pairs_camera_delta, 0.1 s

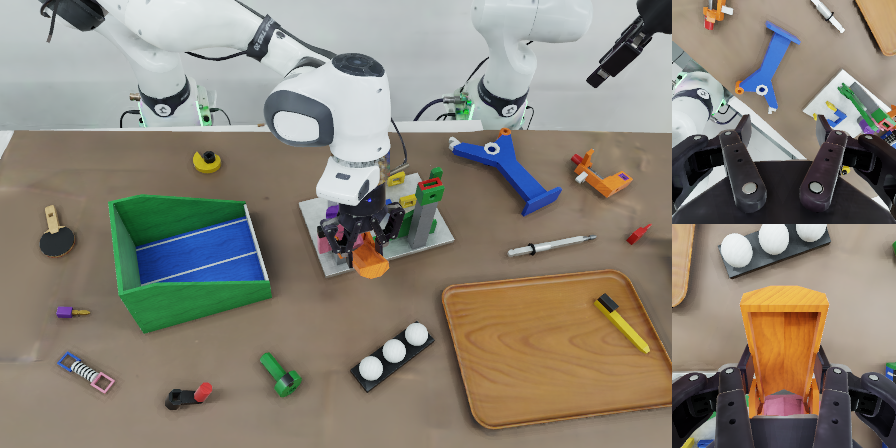R 49 57 911, 6 78 62, -95 23 -20, 50. L 436 -251 871, -30 46 84, -57 62 -54, 64. Camera 896, 2 -58 -82

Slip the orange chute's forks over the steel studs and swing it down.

R: position x=+3 y=+23 z=+18 rotation rx=+11.5 ry=-2.9 rz=+1.7 grip=-40 | L: position x=+0 y=+0 z=+0 grip=+1
